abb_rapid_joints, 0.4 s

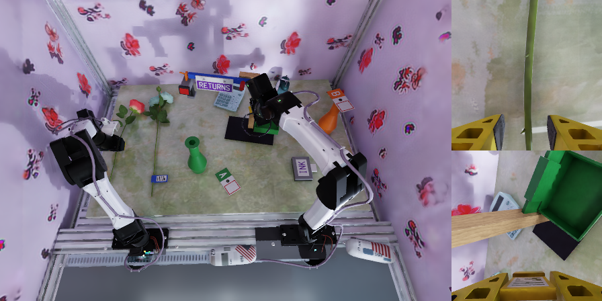R joints 31 92 92 -52 19 98, 391 -140 255, 66 2 -75, -72 -27 -64, 29. L joints 26 114 79 -42 12 30, 386 463 27, 27 -9 -96, -9 -99 7, 33. Camera -188 -22 942, 51 1 -86, -2 -100 -2
T_ROB_R: MoveAbsJ [30.8,92.2,92.3,-51.9,18.5,97.9], vmax, fine, tool0;
T_ROB_R: g_MoveTo 29.4;
T_ROB_L: MoveAbsJ [25.7,114.5,78.8,-41.9,12.2,29.6], vmax, fine, tool0;
T_ROB_L: g_MoveTo 33.4;

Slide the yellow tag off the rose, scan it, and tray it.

T_ROB_R: MoveAbsJ [25.1,98.8,97.4,-61.5,18.5,107.7], vmax, fine, tool0;
T_ROB_R: g_MoveTo 18.1;
T_ROB_L: MoveAbsJ [19.3,106.1,79.2,-46.4,8.3,22.7], vmax, fine, tool0;
T_ROB_L: g_MoveTo 34.3;
